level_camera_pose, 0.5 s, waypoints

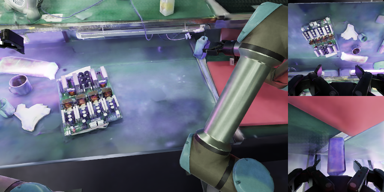R 357 724 890, -62 47 63, -73 -5 -68, 87. L -392 377 446, -3 87 49, -100 1 -7, 87. Camera 807, 0 80 60, 100 0 0
R589681473438547563427495432087 L402594362497587549400501493087

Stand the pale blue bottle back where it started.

R603670458439547563427495432088 L402594362497587549400501493088
